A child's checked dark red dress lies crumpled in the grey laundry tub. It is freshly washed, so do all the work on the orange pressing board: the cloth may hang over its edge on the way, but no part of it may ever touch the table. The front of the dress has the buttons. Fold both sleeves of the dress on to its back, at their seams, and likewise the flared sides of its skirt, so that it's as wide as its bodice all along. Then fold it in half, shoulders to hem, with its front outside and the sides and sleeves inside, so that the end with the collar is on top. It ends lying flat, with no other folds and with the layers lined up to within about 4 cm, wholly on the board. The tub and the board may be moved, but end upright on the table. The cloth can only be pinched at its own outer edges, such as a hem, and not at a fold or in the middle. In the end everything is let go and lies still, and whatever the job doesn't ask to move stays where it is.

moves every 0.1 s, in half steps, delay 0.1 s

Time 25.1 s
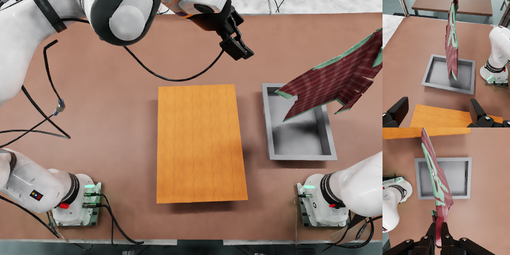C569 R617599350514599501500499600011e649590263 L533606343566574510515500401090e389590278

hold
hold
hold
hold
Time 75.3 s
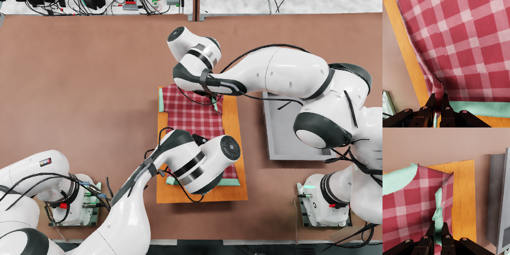C569 R525725368542589482590456495012e584622309 L487725289458591500587540473012e423630221

hold
hold
hold
R500500498500500502524 L500500500496500500524
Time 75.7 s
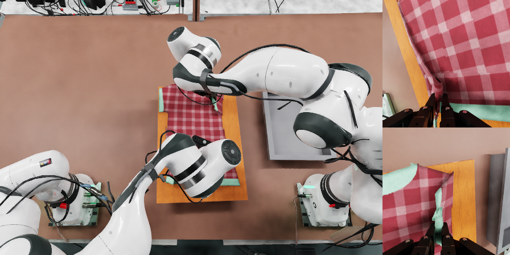C569 R525725368542589482590456495012e584622309 L487725289457590503587542473012e423633219

R500500498500500502524 L500500498496500500524
R500500498500500502524 L500500498496500500524
R498498500500500502513 L500500498496498500513
R498496500
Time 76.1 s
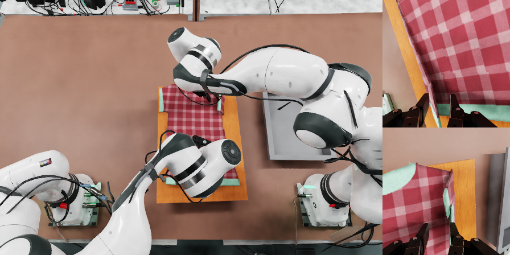C569 R525726368542589482590456495036e583622309 L487725290458590503587542473035e423633219

R498494500
R498494500
R500494500 L502500494
R500494498 L502500492
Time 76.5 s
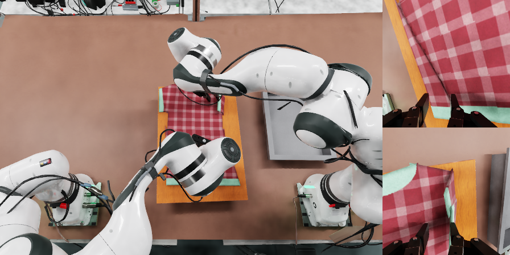C569 R525726368542589482590457495036e584622309 L487725290457590503587542473036e424633220

R500494498 L502500492
R500496498 L502500494
R498474496502500504500 L504474500498500494500
R494452494502500508500 L508450508498500490500
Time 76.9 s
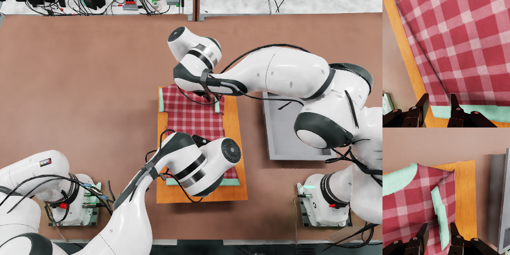C569 R525725368541589483590457495036e584621309 L487726290457590502587542473036e423632220

R510442476508502520500 L492438528500498476500
R526440458514502534500 L472434546500498462500
R550456430518504544500 L438452572500498448500
R560470422514504536500 L438478552500498458500
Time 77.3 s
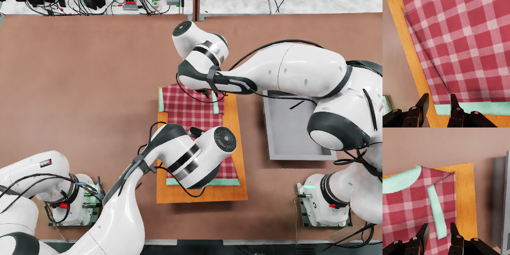C569 R523719368531594488594468493036e590613305 L488717295468595501591531473036e420628220

R576478402514504540500 L420496564498496454500
R560488416510504530500 L442508540500496468500
R556496400510502532500 L444508570502494468500
R554498382512498532500 L442506594504490470500
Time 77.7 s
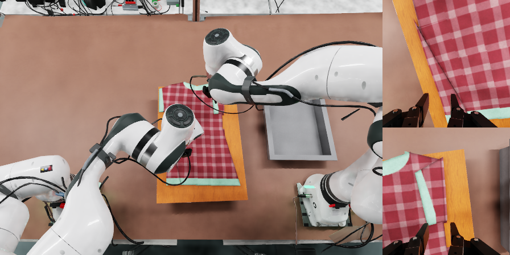C569 R532716358513599495599486491036e609597293 L479714304488599498596511475036e410622218

R544500360508492526500 L448508626504486476500
R540500340506488518500 L448510644504482484500
R532498332502484510500 L458514654502480492500
R524498336502484506500 L468514658500480494500
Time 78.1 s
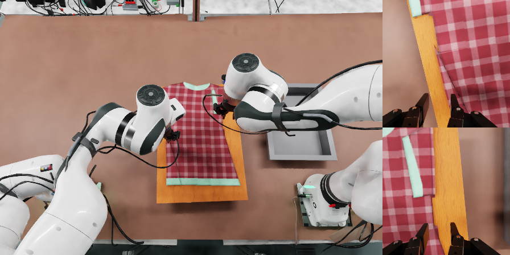C569 R539717339502600499600498496036e624591283 L471715321498600500598502482036e412620222

R520498342502482504500 L474514658500482496500
R518498346502482504500 L480514656500482496500
R516498348502482504500 L480512654502482498500
R516498350502484504500 L480512652502482500500
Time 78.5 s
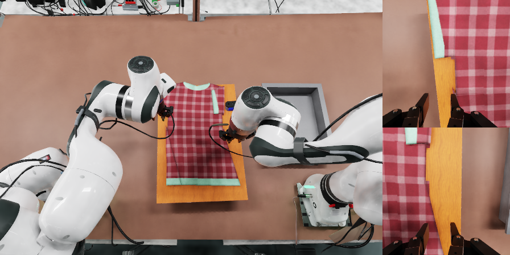C569 R543719315502600499600498508036e634589274 L465718344500600499600500494036e424617238

R512504366502486504500 L482518638504486502500
R508510384502488504500 L486524624504488502500
R500526416502492504500 L494538592504492504500
R492538442500494504500 L502548564504496504500
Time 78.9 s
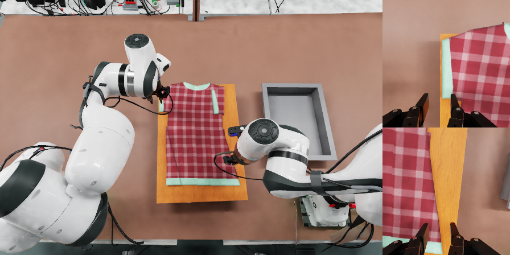C569 R546722294501600500599499517036e640589269 L462721364501600498600499504036e433617255

R482550470 L512562536
R474562484 L518570518506500502500
R472550492 L514552510506502502500
R472538492 L504532510508502502500
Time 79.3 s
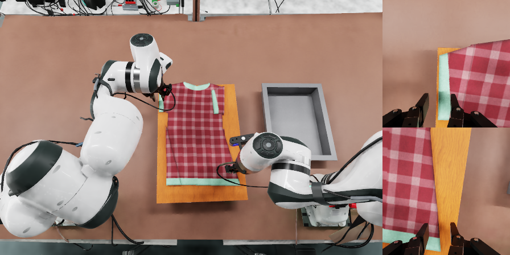C569 R547728290499600501598501520036e639589269 L464730369501600497600499506036e437619263

R474520494 L498512514508502504500
R472506496 L494504518508502504500
R472500496 L492504518508502504500
R472498496 L492504518508502504500
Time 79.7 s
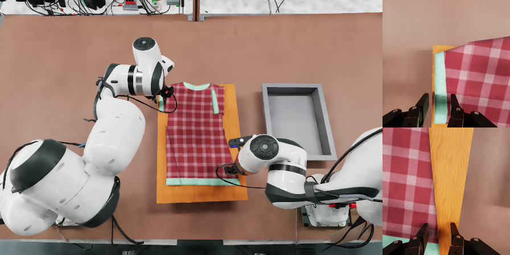C569 R547732289500600500598500520036e634589270 L465732369501600497600499506036e438619263

R474498496 L492504514508502504500
R480502498 L492506510506500504500
R490504502 L492506508504500504500
R498504504 L492506504
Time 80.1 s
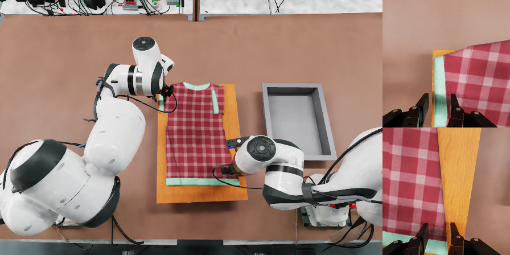C569 R543732288499600500598501519036e633589270 L465732370501600498600499505036e438619263

R502502504 L494504504
R504498500 L496502502
R504496498
R506496498 L502498498
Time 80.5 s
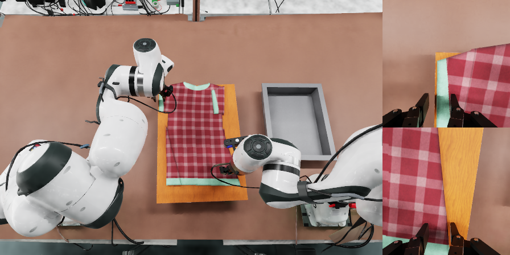C569 R542733289500600499598500518036e631589271 L463733371499600500600501505036e439621262

R506496500 L504496496
R504496500 L504496496
R504496500 L504496496
R504494500 L504496496
R504494500 L504496496
R502494500 L502496496
R502494500 L502496496
R502494500 L500498496
R502494500 L500498496
R502496500 L500500494
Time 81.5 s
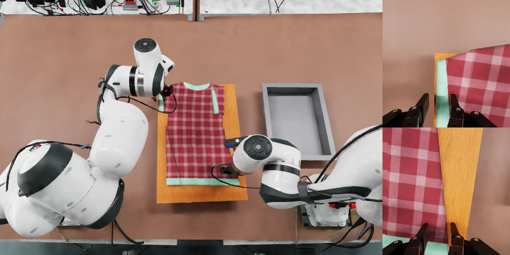C569 R543732289500600499598500518036e631589271 L464732371499600501600501505036e439622262

L500500494
L500500494
R504502500 L500500496
R504504500
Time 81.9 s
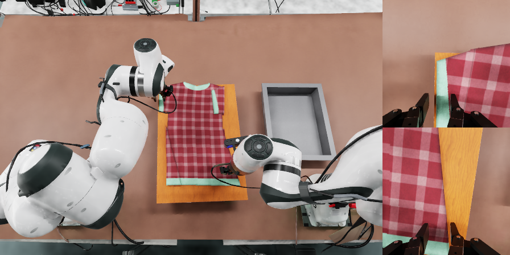C569 R543732289500600499598500519036e632589271 L464732371499600500600501505036e439622262

R504504500
R504504500
hold
hold
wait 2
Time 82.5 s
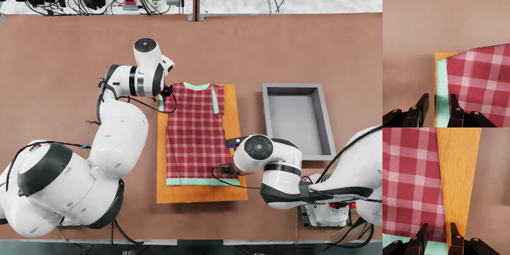C569 R543732289500600499598500519036e632589271 L464732371499600500600501505036e439622262

hold
R498504502 L502504498
R500508502 L502508498
R502512502 L500512498
R502514502 L502516498
R500516502 L502518500
R498518502 L502520500
R496520502 L500522504
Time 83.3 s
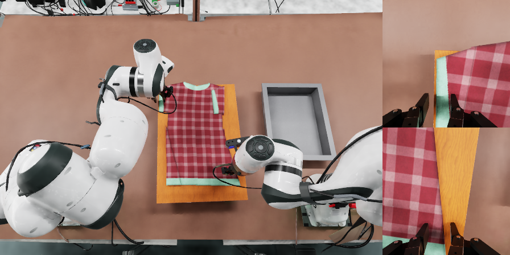C569 R544733289500600500598500519036e632589271 L464733370500600499600500505036e439622262

R494522502 L500522506
R494524502 L498524510
R492528502 L498528510
R500500500 L500500500500500500500
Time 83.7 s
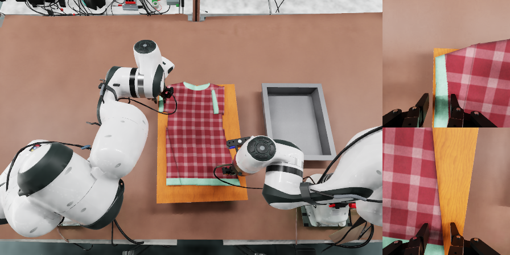C569 R545734289499600500598501519036e632589271 L464734370500600499600500506036e439622262

R500500500
hold
hold
hold
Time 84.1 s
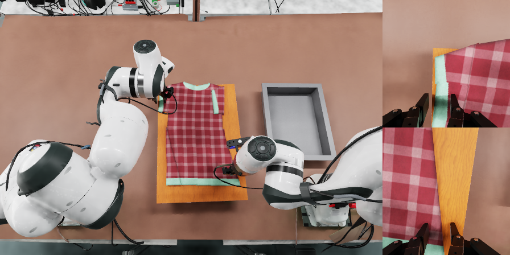C569 R545734289499600500598501519036e631589271 L464734370501600498600499506036e439621262

hold
hold
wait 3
R494496500500500500464 L496498504502502502464
R488492502500500498464 L494494510504502504464
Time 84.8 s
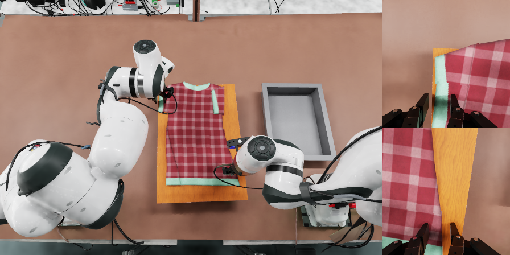C569 R545734289499600500598501519035e631589271 L464734370501600498600499506035e439621262

R488492502500500498465 L494494510504502504466
R492496502500502498483 L496498506502502504483
R492498502502502500488 L496500504502502504488
R492500502502500502488 L496500504502502504488
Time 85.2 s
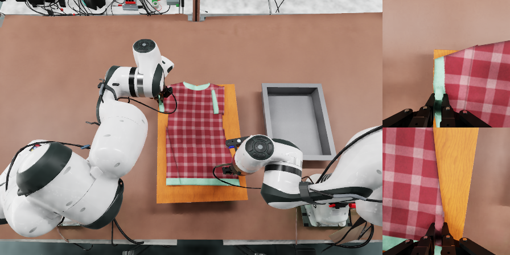C569 R545733289501600499598500519012e631589271 L464733370501600499600499506012e439621262

R488480502506500502488 L502478504498502504488
R484460502508502500490 L506458504494502504490
R476444504512502500490 L518440502490502502490
R472432508516502500490 L528428500486500500490
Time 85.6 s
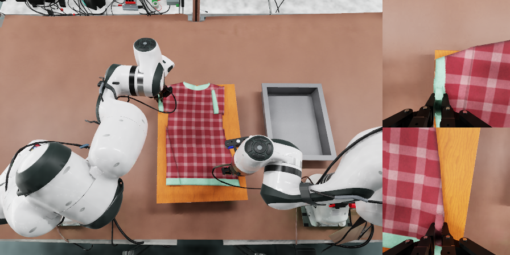C569 R543731288501600500598499519012e632589270 L464731370499600498600501504012e439621263

R464432512518502502490 L540428500486498500490
R458438514518502502490 L546432500486496500490
R452452514516502498490 L552446502486496504490
R446464516516502496490 L556456504486498506490
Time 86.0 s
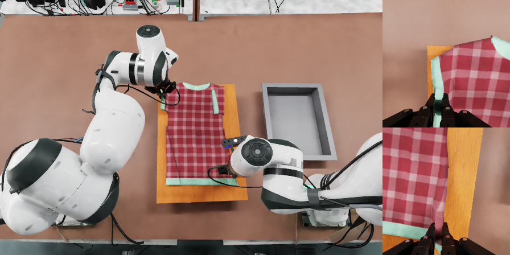C569 R539722288500600505598499519012e636589267 L469722369500600492600500504012e437618265

R438484516516502490490 L560476504486500512490
R430502514516504484490 L564492504486500518490
R428524512514504474490 L560510506484502528490
R426540510512506466490 L554522508486504538490
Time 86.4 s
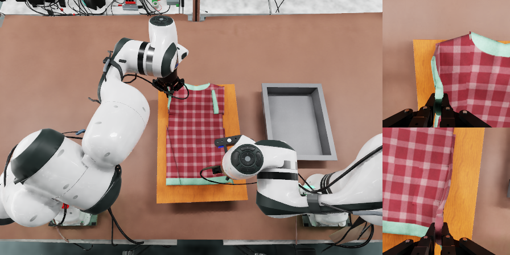C569 R534715289505599513598493518012e633589268 L478717368497599485600503503012e438619270

R430552510512508458490 L540532516488506548490
R432558510512512454490 L530544520490510558490
R438562510514512452490 L522556524490512562490
R440564508514512450490 L518564524490514566490
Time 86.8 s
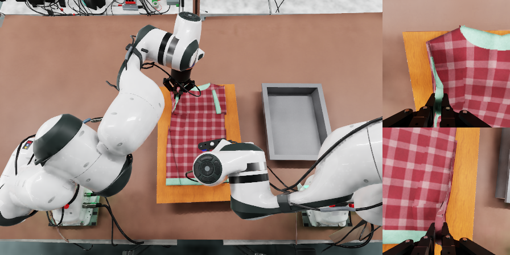C569 R529718290526595518595472514012e616592274 L485717366481595476598519499012e442626280

R448556506512508466490 L510558526496512552490
R454548504510506480490 L502548526500508536490
R466536506508502492490 L498536522502506522490
R476524508508500498490 L494518514502502514490
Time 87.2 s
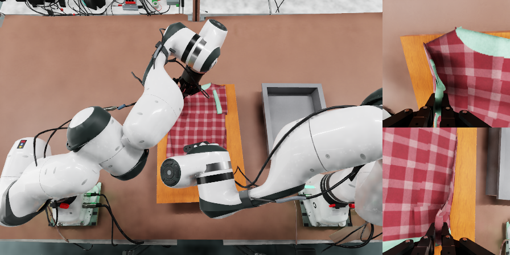C569 R525723290543588518589455509012e599599281 L487723367461588474592538493012e448639290

R482516508510500500490 L496508508502500510490
R484514508510498502490 L494508508500500510490
R486516504508500500490 L494512508500500508490
R488518502 L496514508502500508490
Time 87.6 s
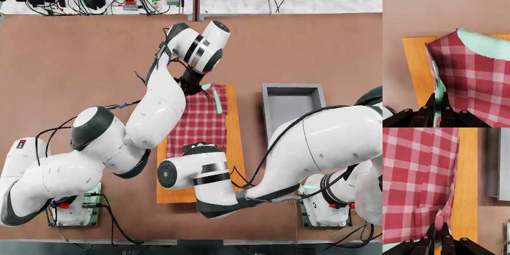C569 R523723290543588520589454508012e597601281 L487723368458587474591541492012e449641292

R490516502 L498514508
R494512504 L500510504
R498510502 L502504500
R500508500
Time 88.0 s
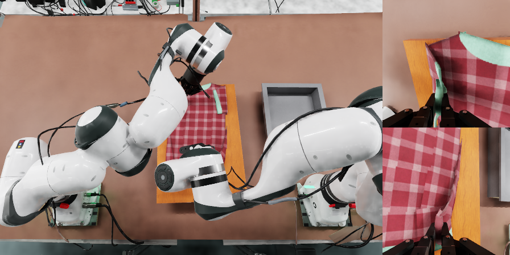C569 R522724291544587522588454507012e595602281 L486725369455586475589544493012e450644293

R502508498
R502508498
R502508498
R502508498
R502506498500500502518 L498502498498500498517
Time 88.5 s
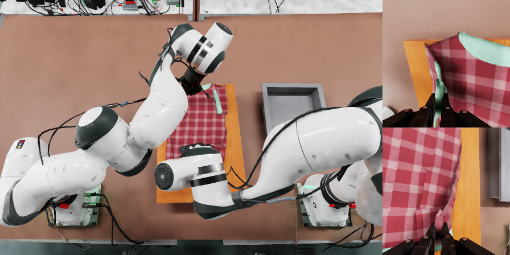C569 R522725291544587521588454507012e595602281 L486725369455586475589545493012e450644293

R502506498500500502518 L498502498498500498517
R502506498500500502518 L500502498498500498517
R502506498498498502507 L500502498500500498507
hold
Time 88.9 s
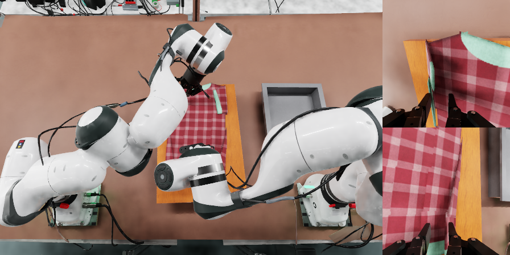C569 R522726291544587521588454507030e594602282 L486725369455586475589545493029e450644293

R502494500 L504498498
R504492500 L504498498
R506490500 L504498498
R506490500 L504496498
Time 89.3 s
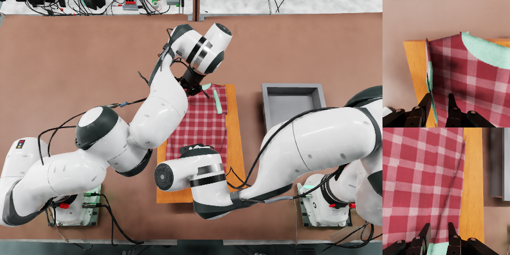C569 R521727290544587521589454507029e594603282 L486725369455586475589545493029e450644293

R506490500 L502496498
R506492500 L502496498
R502470502498498504500 L506474504500500494500
R498448504496498506500 L512452508500500492500
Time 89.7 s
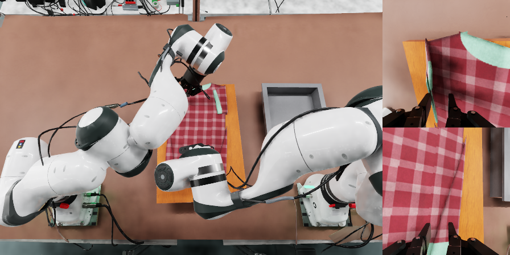C569 R521726291543588521589454507029e595602282 L486725369455586476589545493029e450644293

R508440522490498518500 L502444512508498482500
R522440540482500530500 L494440512514496470500
R548456570472500544500 L470450506522494456500
R574468596468498554500 L448464494524492446500
